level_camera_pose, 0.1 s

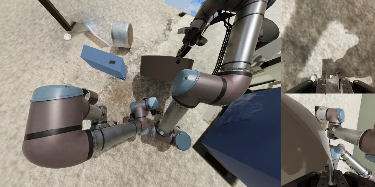R 212 441 324, -46 47 -76, -1 -85 -52, 6. L 62 828 75, 0 100 0, -96 0 -28, 25. Camera 837, -4 97 26, 100 4 0
R553610331454547424499415448006 L516707269500600500404500472025

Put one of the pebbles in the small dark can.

R553611332454547425499415448000 L516708269500600500404500472026
